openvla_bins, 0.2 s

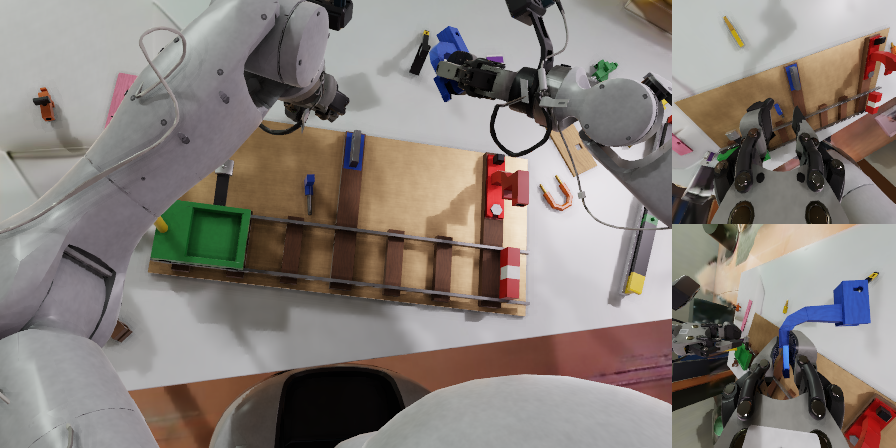R 155 -220 781, -76 -37 53, 61 -14 78, 13. L -19 -159 761, 18 8 98, 93 32 -20, 24. Camera 868, 14 -23 -96

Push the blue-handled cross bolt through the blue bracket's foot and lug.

133 126 127 129 128 128 0 127 141 135 136 120 176 50
